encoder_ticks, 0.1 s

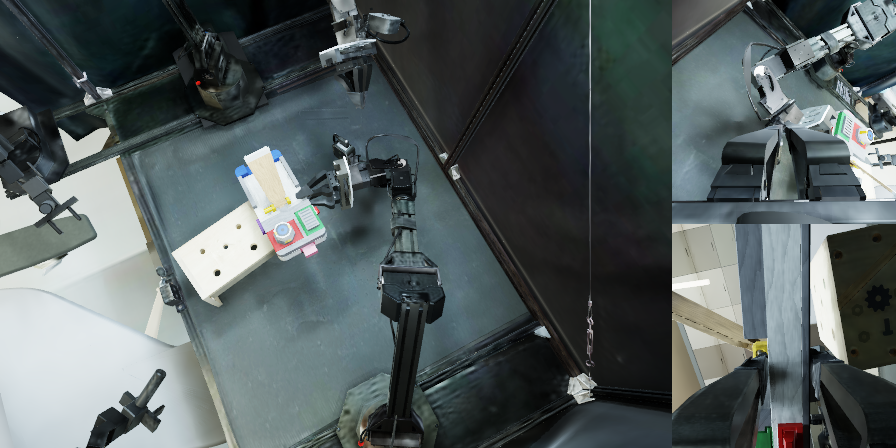R joints -30 44 -19 81 104 -18, 39 29 179, -98 21 -3, 0 -17 -99, 22. L joints 56 -11 19 -57 61 36, 222 120 286, -9 -85 -53, -75 -29 59, 0. Camera -40 -298 1037, 13 27 -95, 90 -44 0
1704,2550,1837,2970,3231,1842,22,2682,1926,2263,1395,2737,2460,0

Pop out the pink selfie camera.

1666,2526,1873,2949,3203,1921,0,2678,1922,2266,1387,2741,2463,0
